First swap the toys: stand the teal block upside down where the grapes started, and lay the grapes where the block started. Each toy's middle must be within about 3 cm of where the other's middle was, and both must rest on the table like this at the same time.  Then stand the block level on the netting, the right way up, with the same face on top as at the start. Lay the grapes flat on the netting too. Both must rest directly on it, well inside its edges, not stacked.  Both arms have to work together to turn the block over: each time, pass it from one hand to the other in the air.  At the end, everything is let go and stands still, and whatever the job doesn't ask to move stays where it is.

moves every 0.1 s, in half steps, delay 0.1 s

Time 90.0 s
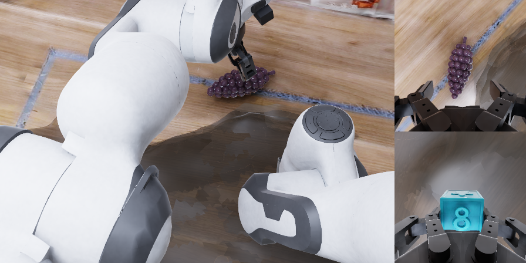C562 R544754341500600500529500404051e553610259 L519731410521597511549499413085e467631298

hold
L498498502
hold
hold
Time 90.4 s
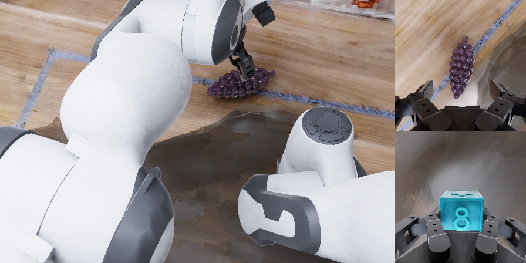C562 R544755341500600500529500404051e553611259 L519731410519597511549500413085e467631298

hold
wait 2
R500500500500500500534 L503516504498506500500
R500500500500500500534 L507532505498514500500
R500500500500500500534 L513552512500520498500
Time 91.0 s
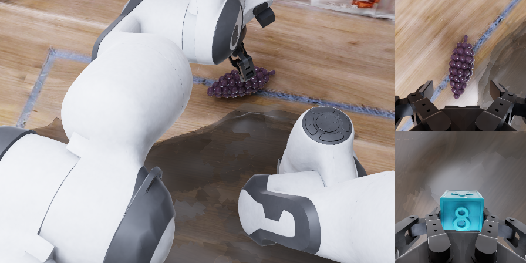C562 R544755341500600500529500404054e553611259 L519733410519598510546500411085e468633299

R500500500500500500527 L513560514502522498500
R500480500500500500519 L513552512502516498500
R500460500500500500510 L514544509500510500500
R503436495 L511532506
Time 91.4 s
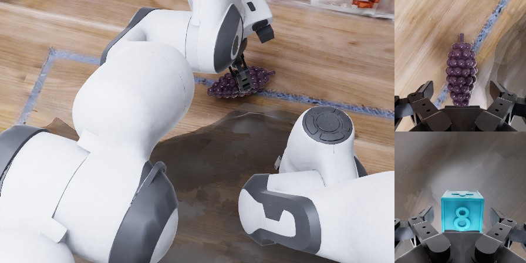C562 R544753342500600500529500404084e553610258 L522745412521598508534500406085e468641304

R508428490 L509530506
R514430487 L505526505
R518434486 L507522505
R519434484 L507518503
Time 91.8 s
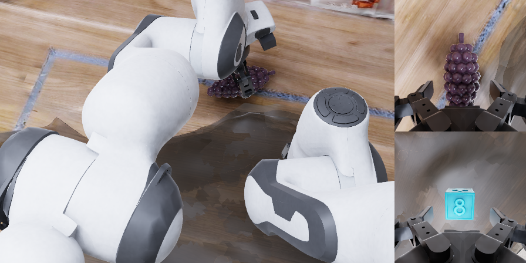C562 R546739341500600501529500404085e554604249 L523751413520598507533500406085e469646306

R517438484 L505514503
R510460490 L503508504
R507468493 L505506503
R507472493 L504508501
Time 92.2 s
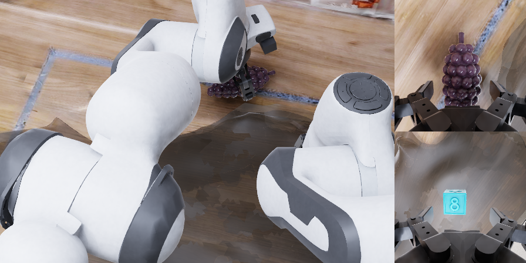C562 R549728339500600500529500404085e555600240 L524753413520598507533500406085e470648306

R511464492 L504510501
R508468490 L502508502
R503484493 L503502504
R501488494 L503504504
